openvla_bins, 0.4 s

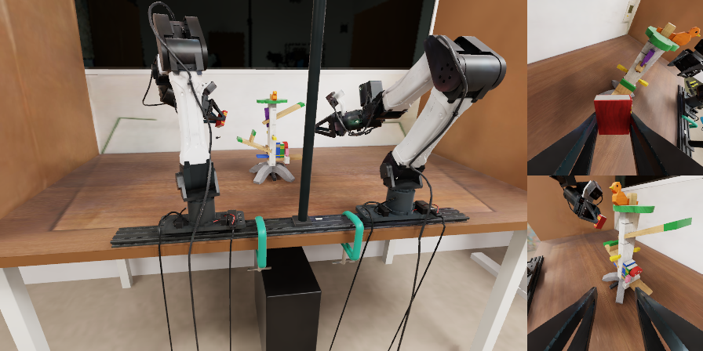R 171 -155 897, -89 10 44, 38 -34 86, 50. L -151 -193 942, 75 29 59, 63 -5 -78, 39. Camera 378, 0 -93 -36

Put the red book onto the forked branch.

128 128 128 128 128 128 129 157 128 138 162 170 146 71
